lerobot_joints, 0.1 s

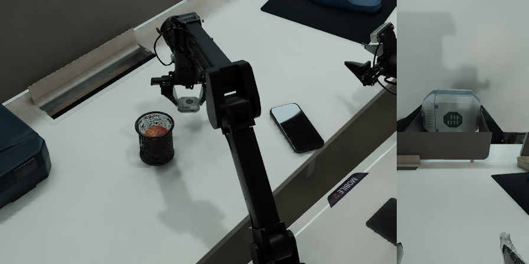R joints 0 2 0 -7 -3 -1, 244 -298 115, 98 4 -19, 4 -100 0, 88. L joints -23 136 131 -75 2 20, 456 100 72, 9 -9 -99, -68 -73 1, 55. Camera -317 815 1008, 51 -49 -70, -70 -71 -1
{"right_j1.pos": 0.1, "right_j2.pos": 2.3, "right_j3.pos": 0.0, "right_j4.pos": -7.0, "right_j5.pos": -2.7, "right_j6.pos": -0.6, "right_grip.pos": 100, "left_j1.pos": -23.1, "left_j2.pos": 135.7, "left_j3.pos": 130.6, "left_j4.pos": -75.2, "left_j5.pos": 2.5, "left_j6.pos": 20.2, "left_grip.pos": 63}

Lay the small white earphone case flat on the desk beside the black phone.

{"right_j1.pos": 0.1, "right_j2.pos": 2.3, "right_j3.pos": 0.0, "right_j4.pos": -7.0, "right_j5.pos": -2.7, "right_j6.pos": -0.6, "right_grip.pos": 100, "left_j1.pos": -22.9, "left_j2.pos": 135.1, "left_j3.pos": 130.2, "left_j4.pos": -74.8, "left_j5.pos": 2.7, "left_j6.pos": 19.7, "left_grip.pos": 17}
